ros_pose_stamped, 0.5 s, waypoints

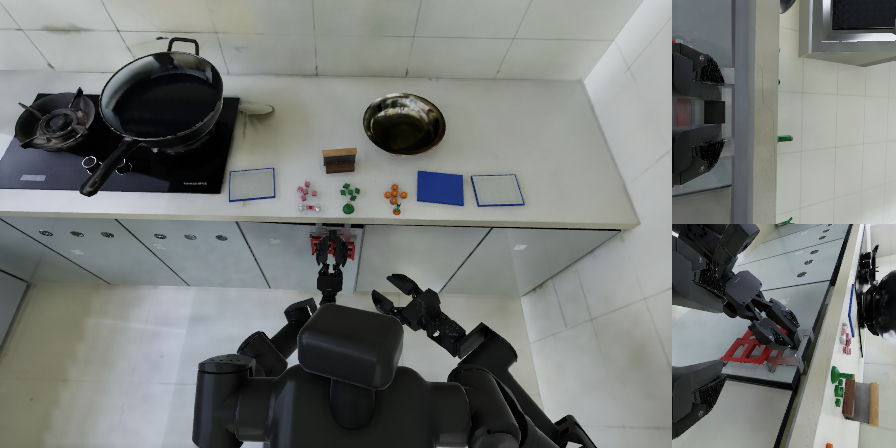R 331 -97 -68, 66 65 -38, 70 -71 0, 50. L 484 51 -89, 85 -3 53, -4 -100 0, 24. Camera -13 26 961, 47 1 -88, 3 -100 0
right_pose: {position: {x: 0.3314, y: -0.0974, z: -0.0677}, orientation: {x: -0.769, y: -0.315, z: -0.516, w: 0.209}}
right_gripper: {position: 0.0504}
left_pose: {position: {x: 0.4835, y: 0.0511, z: -0.0893}, orientation: {x: 0.485, y: -0.010, z: 0.874, w: 0.016}}
left_gripper: {position: 0.0239}

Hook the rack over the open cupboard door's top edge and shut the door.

right_pose: {position: {x: 0.3312, y: -0.0974, z: -0.0680}, orientation: {x: -0.769, y: -0.315, z: -0.516, w: 0.209}}
right_gripper: {position: 0.0505}
left_pose: {position: {x: 0.4931, y: 0.0474, z: -0.0893}, orientation: {x: 0.485, y: -0.004, z: 0.874, w: 0.005}}
left_gripper: {position: 0.0093}
